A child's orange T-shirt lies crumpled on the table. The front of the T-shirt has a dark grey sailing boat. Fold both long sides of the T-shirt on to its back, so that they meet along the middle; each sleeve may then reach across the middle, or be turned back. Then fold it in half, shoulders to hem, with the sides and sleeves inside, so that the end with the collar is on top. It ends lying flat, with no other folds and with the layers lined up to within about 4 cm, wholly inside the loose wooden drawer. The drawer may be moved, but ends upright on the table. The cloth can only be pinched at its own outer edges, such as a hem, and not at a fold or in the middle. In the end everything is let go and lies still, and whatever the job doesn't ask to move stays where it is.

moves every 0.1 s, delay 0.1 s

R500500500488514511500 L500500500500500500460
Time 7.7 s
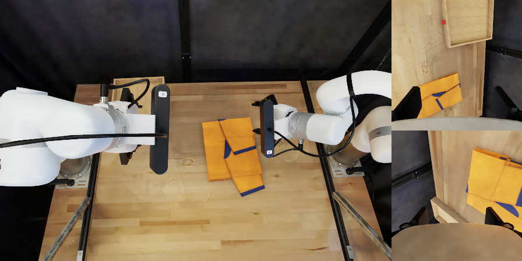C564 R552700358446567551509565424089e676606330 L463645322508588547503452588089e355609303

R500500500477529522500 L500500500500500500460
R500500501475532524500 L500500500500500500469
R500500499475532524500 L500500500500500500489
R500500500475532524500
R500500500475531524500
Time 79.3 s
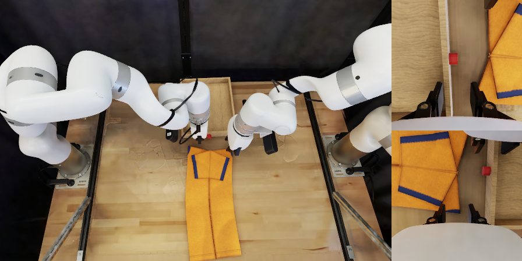C564 R533726340483598499496500600037e631603334 L505728352505600500501500400037e413608333

L495501490499502498500
L496501492500501498500
L496500493500501497500
L496501493
L496501494500501499500
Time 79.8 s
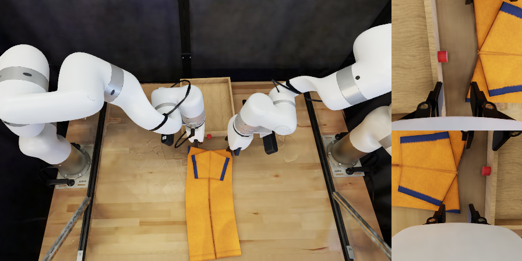C564 R533726340483598499496500600037e631603334 L503728348510599500499500400037e409607332

L498501494500502498500
L498500494
L497500495500501499500
L499500496
L498501496500501499500
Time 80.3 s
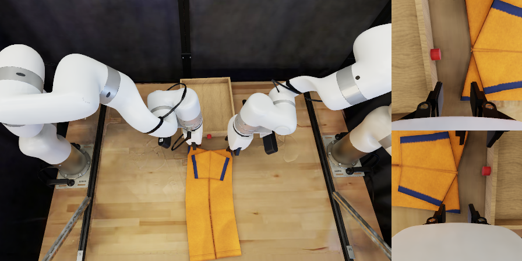C564 R533726340483598499496500600037e631603334 L502728346513599499497500400037e407606331

L499500496
L499500496
L499500496500500499500
L499500497
L498500497500501499500
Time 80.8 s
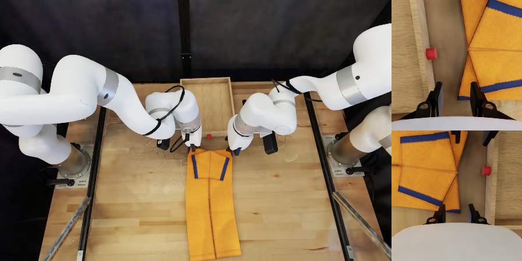C564 R533726340483598499496500600037e631603334 L502728345514599499496500400037e407605331

L499500497
L499501497
L499500497500500499500
L499500497
L499500497500501499500
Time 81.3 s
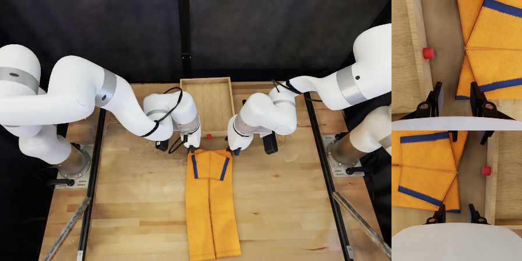C564 R533726340483598499496500600037e631603334 L501728343516599499495500400037e406605331

L499500497
L499500497
L500500498
hold
hold
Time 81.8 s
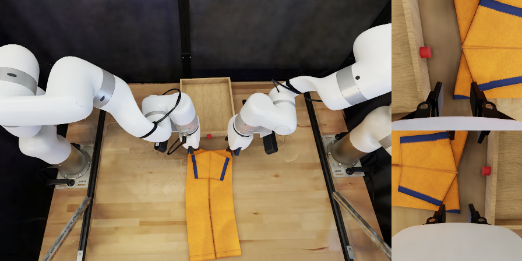C564 R533726340483598499496500600037e631603334 L501728343516599499494500400037e405605330

hold
R499505500 L500504499
R498510500500502500500 L500508499
R498512500 L498510499
R498509500500502500500 L499509499
R498508500 L499508500
R498508500500502500500 L499507500
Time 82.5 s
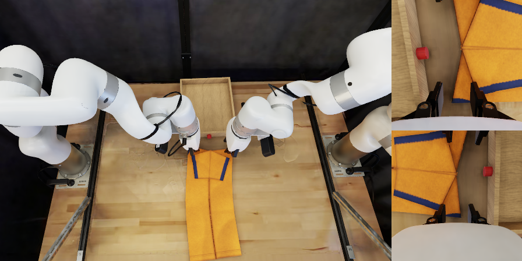C564 R532730340482598500499500600037e627605332 L501731342517599499494500400037e407606331

R499508500 L499506500
R499507500500502500500 L499506500
R499506500 L499506499
R498505500 L499505499
R498504500 L499504500
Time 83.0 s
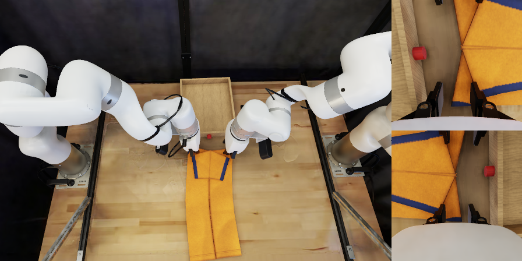C564 R531733340482598500502500600037e624606331 L501734342517599499494500400037e409606331

R499504500500501500500 L499504500
R499504500 L499504500
R499504500 L499504500
R499503501500501500500 L499504500
R499503501 L499504500
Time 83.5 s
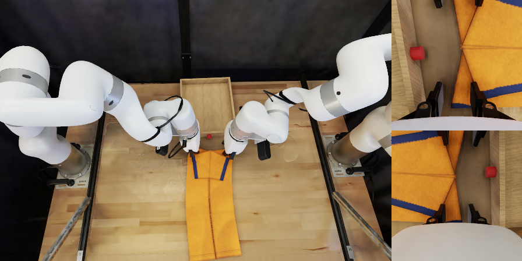C564 R531735340482598500503500600037e622607330 L501735342517599499494500400037e410607331

R499502500 L499503500
R500502500 L500503500
R499502500500501500500 L500503500
R499503500 L500502500
R499503500 L500502500
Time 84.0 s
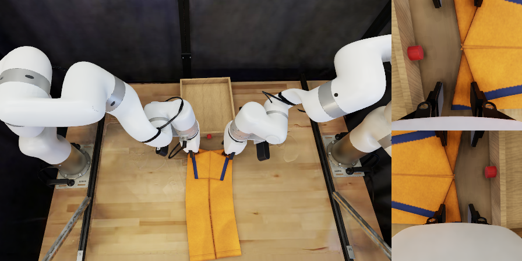C564 R530736340482598500504500600037e621607330 L501737342517599499494500400037e411607331

R500503500 L500502500
R500502500500501500500 L499503500
R500502500 L499503500
R499502500 L499503499
R499503500 L499503499
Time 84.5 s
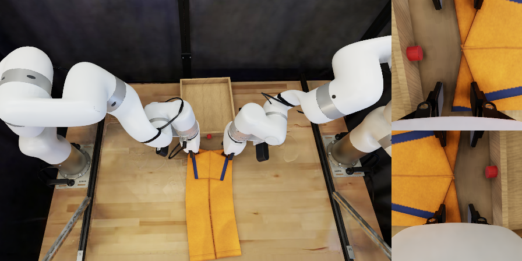C564 R530738340482598501505500600037e620608329 L501737342517599499494500400037e411607332

R499502500 L499502500
L499502500
L499502500
R500500500500501500463 L499502500500500500463
R500500500500501500463 L499501500500500500463
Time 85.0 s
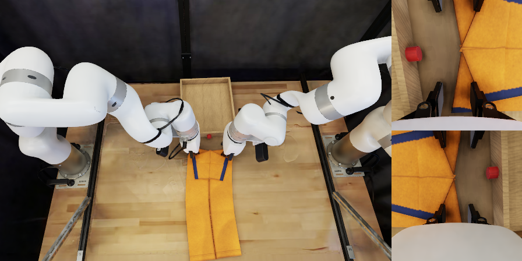C564 R530738340482598501505500600032e619608329 L501738342517599499494500400031e411608332

R501500500500500500474 L498502500500500500474
R500500501500500500488 L499501501500500500483
R500500501500500500489 L499501501500500500483
R500500501500501500489 L499501501500499500483
hold
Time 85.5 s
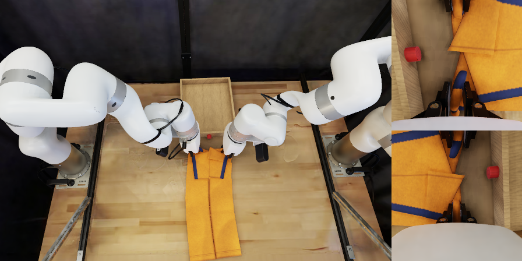C564 R530738340482598501505500600012e619608329 L501738342517598499494500400018e411608331

hold
hold
hold
hold
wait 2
R500494501 L499495501
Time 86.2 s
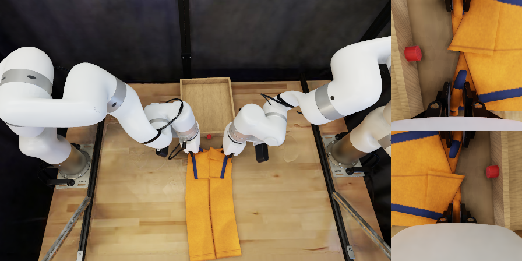C564 R530738340482598501506500600012e620608329 L501738342517598499495500400018e411607331

R500488501500499500490 L499489501
R498484501 L501485502500499500487
R497483501 L504482502500499499489
R498483501 L504482502500499498490
R499484501 L503482501500499499490
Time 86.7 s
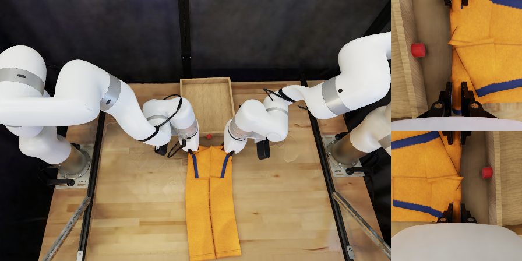C564 R530733341483599501505500600012e624606331 L500733342516599499495500400012e408606331

R499484500500499501490 L502483501
R499487500 L503486501
R499487500 L503486501
R499486501 L502485501
R498484501 L503483502
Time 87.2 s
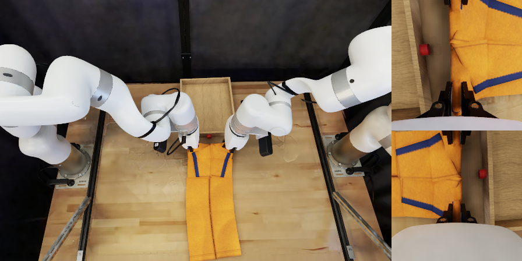C564 R530726341483598501504500600012e628604333 L500726342516599499496500400012e403604330

R499484500500499500490 L503483502500499499490
R499484500 L503483502
R498484501 L503482501
R498484501 L502482501500499498490
R499487500500499501490 L503486501
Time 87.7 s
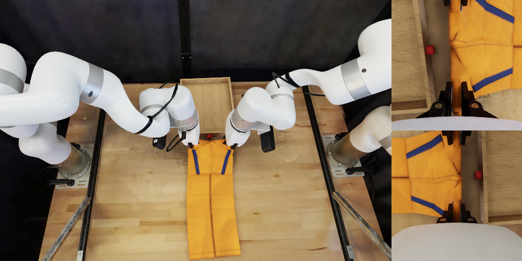C564 R530718342483599501503500600012e633603336 L500718342516599499497500400012e399603329

R499487500 L502487501
R500486500 L501485502500499500490
R498484501 L503482502
R498483501 L503482502
R498483501500499501490 L503483501501499499490
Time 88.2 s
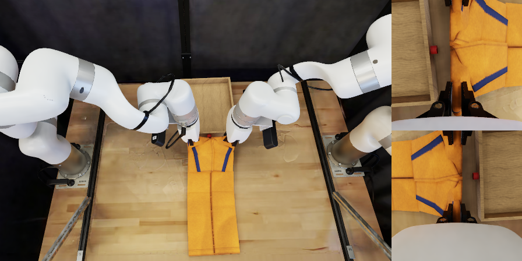C564 R530712342483599501502500600012e637602338 L500712342516599499498500400012e395602328

R498484501 L503483502
R499484501 L502483501
R499487500 L503485501
R499487500499499500490 L503485501500499499490
R500486501 L502484501
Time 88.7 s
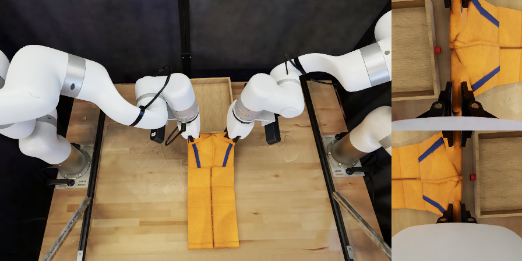C564 R530705343483599500501500600011e640601340 L500705343516599500499500400012e392601328

R498483502 L502482501
R498483501 L502483501
R498484500500499501490 L503483502500499498490
R499484501 L503483502
R499484501 L502482501500499499490
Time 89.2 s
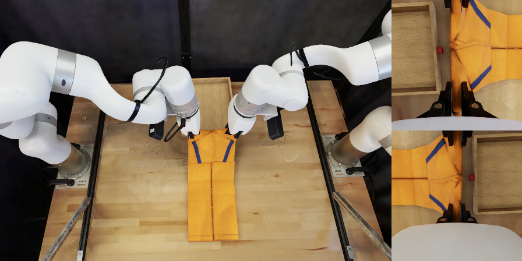C564 R530698343483599500500500600011e643601341 L500698343517599500500500400012e389601327

R499487501 L502486501
R499487500 L503485501
R499485501500499500490 L501485501500499499490
R498483501 L502482502
R498483501 L502482502
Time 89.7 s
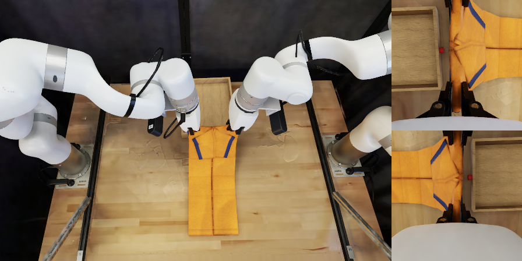C564 R530691344483599500499500600011e645601342 L500691343517599500501500400012e387601327

R499484501 L503482501500499499490
R499484501500499501490 L503482501
R499484501 L502482501
R499487500 L502486501
R499487501 L502486502501499499490
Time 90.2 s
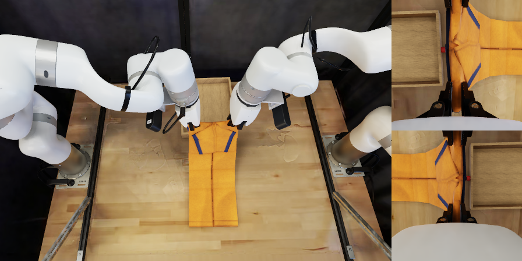C564 R530684344483599500498500600011e647601343 L501684343517599500502500400012e385600326

R499485501 L501484502
R499483501 L503481501
R499483501500499501490 L503482501
R499484501 L502483501500499499490
R499484501 L502482501
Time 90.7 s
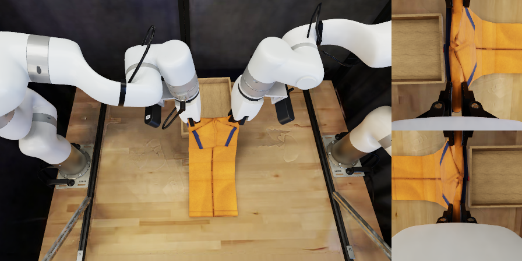C564 R530677345483599499497500600011e648601343 L501677344516599501503500400012e385600326

R499484501 L502482501
R499487501500499501490 L502485501
R499487501 L502486501
R500485501 L502484501
R499483500501500500490 L502482501501499499490
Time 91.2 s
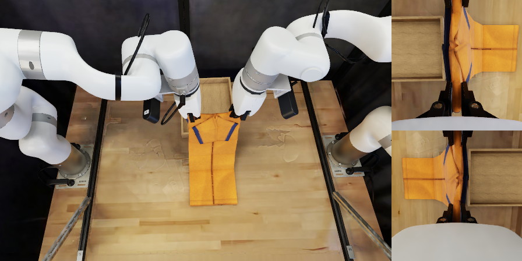C564 R530670345483598499496500600011e649601344 L501670344516599501503500400012e384600326

R498483500 L502482502
R498484500 L502482501
R499484501 L502482501
R499484501501499501490 L502482501
R499487500 L502486501
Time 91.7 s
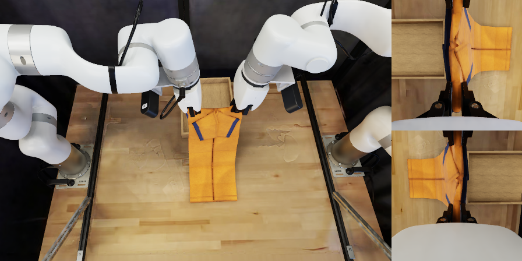C564 R530663345483599500496499600011e649601343 L501663344516599502504501400012e384600326

R499487500 L502486501501499499490
R499485500 L501485501
R499484500 L502483500
R499484500 L502483501501500499490
R499484501501500501490 L502483501
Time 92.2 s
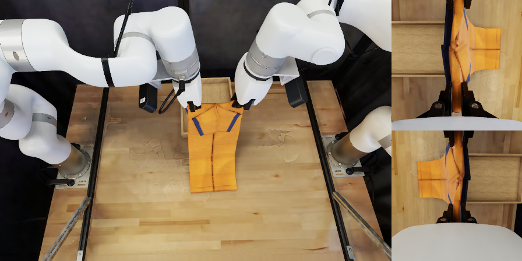C564 R530656345483598501495498600011e648601343 L501656344516599503505502400012e384600326

R499484501 L502483500
R499484500 L502483500501500499490
R499487500 L501486500
R499487500501500500490 L502486500
R500486500 L501485500501500499490
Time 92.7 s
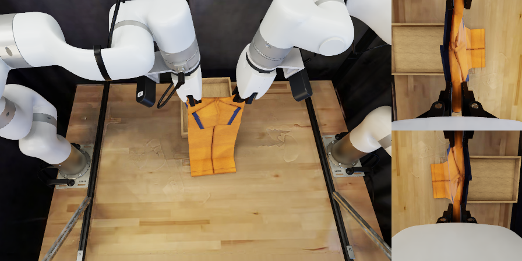C564 R530650346482598502495497600011e647601343 L501650344516599504505503400012e385600326

R499484500 L502483501
R499483501501500501490 L502483500
R499483501 L502483500501500499490
R499484500 L502482500
R499484500501500501490 L502482500
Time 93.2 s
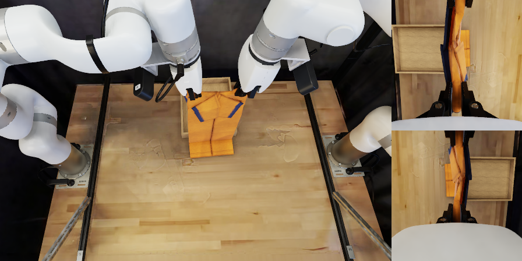C564 R530642346483598503495496600011e645601342 L501642345516599505505504400012e387601326

R499487501 L502486501501500499490
R499487500 L501486501
R499486500 L501485499
R499484501501500500490 L502483500501501499490
R499484501 L502483500
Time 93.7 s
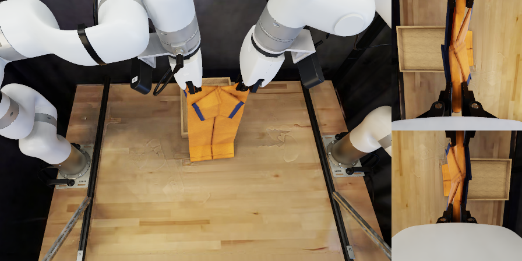C564 R530635346482598504495495600011e643601340 L500635345516599506505505400012e389601327

R499484501 L502482500501500499490
R499484501501500501490 L502482500
R499483501 L502483500
R499487500 L501486500501500499490
R499487503501501501490 L501486502
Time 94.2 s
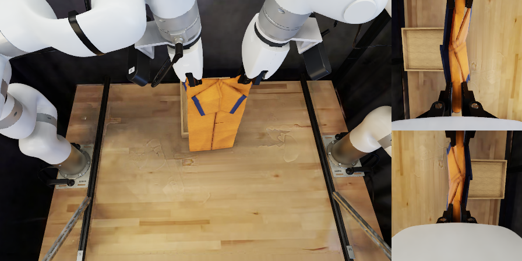C564 R530628346482598506495493600011e640602339 L501628345516598507505507400012e393601328

R499487506 L501486504501500499490
R499485507502500501490 L502484507502500499490
R499485508 L501484507
R499485506 L501484506
R499485507501500500490 L501484507501500499490
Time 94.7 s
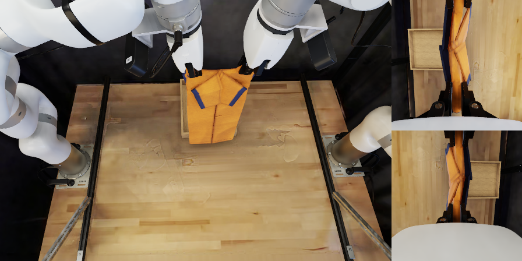C564 R530621349482598508495491599011e636602338 L500622347516598509505509400012e397602328

R499489505 L501487506
R498492507501501501490 L502491507501500498490
R499494509 L501493509
R500495509501500500490 L500494509502500500490
R500495508 L500494508
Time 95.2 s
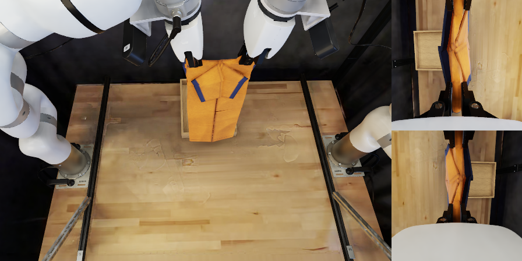C564 R530617352482598509495490599011e632603337 L500617351516598511505511401012e400603329

R499496507501500501490 L501495506
R499496507 L500495507
R500497506 L500495506
R500497506501501500490 L500495505
R500497505 L500496505501500499490
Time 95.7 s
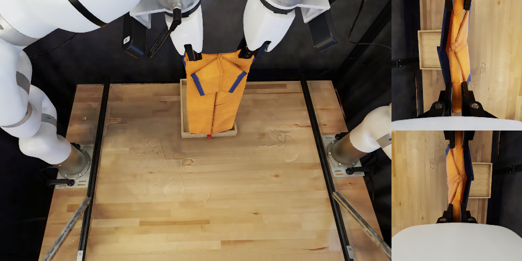C564 R529616356482598511495488599011e631603337 L500616354516598512504512401012e402604330

R500497504 L500497505
R500497504 L500497504
R500498503 L500496504
R500498503 L500497503
R500498503 L500497503
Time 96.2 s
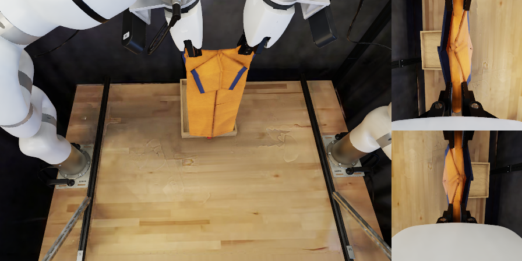C564 R529615357482598511495488599011e629604337 L500615356516598513504512401012e403604331

R500498503 L500497503
R500498503501500500490 L501497503501499499490
R500498503 L501497503
R500498502 L500498502
R501499502 L500497502
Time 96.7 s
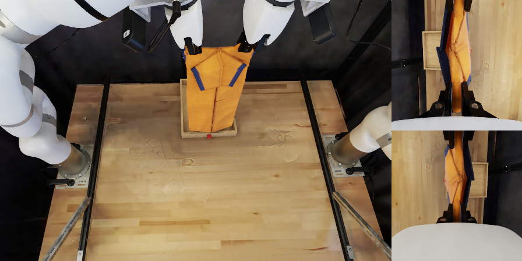C564 R529614359482598512495487599011e628604337 L500614357516598514505513401012e403604331

R500499502 L500497502
R500498503 L500497503
R500498503 L500498503
R500498503 L500498503
R500499502 L500497503
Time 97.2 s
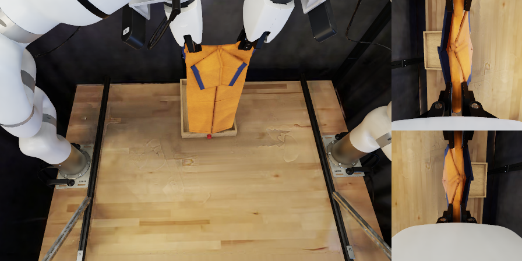C564 R529613360482598512495487599011e627604337 L500614359516598514505513401012e404604331

L500498502
L501498501
hold
hold
hold
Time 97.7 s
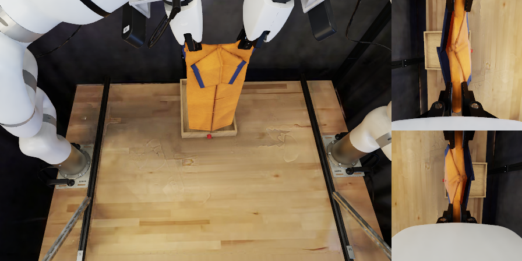C564 R529613360482598512495487599011e627604337 L500613359516598514505513401012e404605331

hold
hold
hold
hold
hold
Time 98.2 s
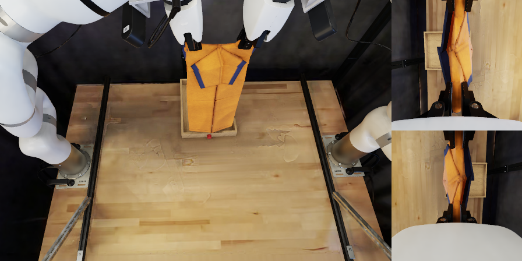C564 R529613360482598512495487599011e627604337 L500613359517598514505513401012e404605331

hold
hold
hold
hold
hold
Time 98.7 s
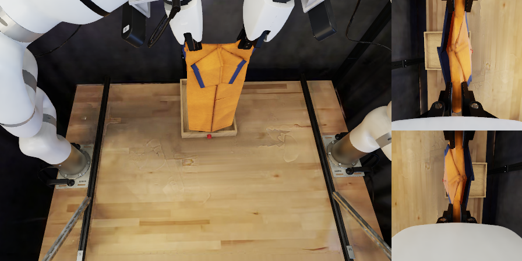C564 R529613360482598512495487599011e627604337 L500613359517598514505513401012e404605331

hold
hold
hold
hold
hold
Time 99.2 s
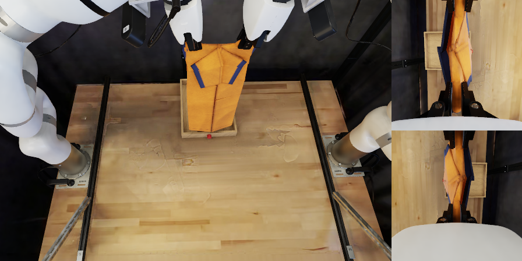C564 R529613360482598512495487599011e627604337 L500613359517598514505513401012e404605331

hold
hold
hold
hold
hold
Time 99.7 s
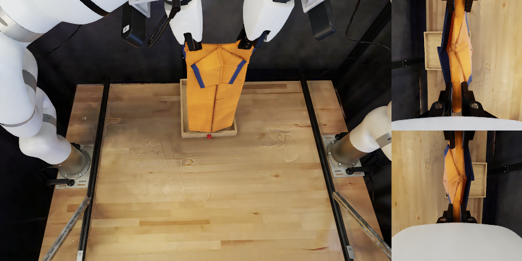C564 R529613360482598512495487599011e627604337 L500613359517598514505513401012e404605331

hold
hold
hold
hold
hold
hold
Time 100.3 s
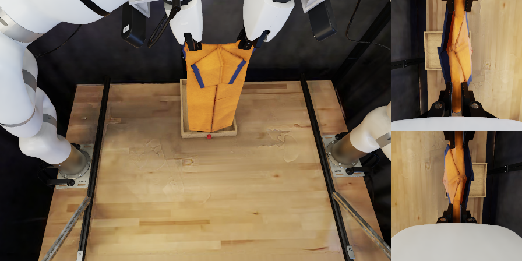C564 R529613360482598512495487599011e627604337 L500613359517598514505513401012e404605331

hold
hold
hold
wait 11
R500505500501501500490 L499506500501501500490
R500511500 L499512501502502500490
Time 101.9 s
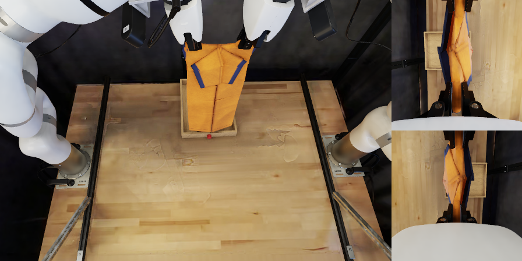C564 R529613361482597513496486599011e628604337 L501613359517597514505514401012e404604331

R501512498501500499490 L498513501
R501513498501501499490 L498514501501501502490
R500515498 L499514501501502501490
R501513498500501499490 L499512500
R501513499 L498513501
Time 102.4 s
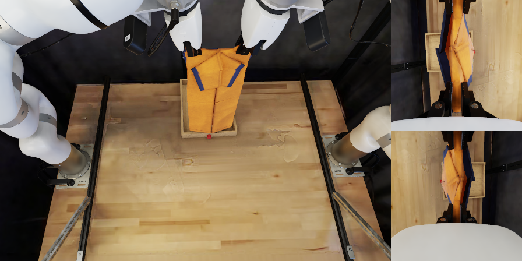C564 R529618361481597515498484599011e633603337 L500618360518597516502516401012e398603330

R499513499501501500490 L499514503501502501490
R500511500 L498512502
R500512501501500499490 L498512503
R500513504502501500490 L499512506501500500490
R501510502 L499509505
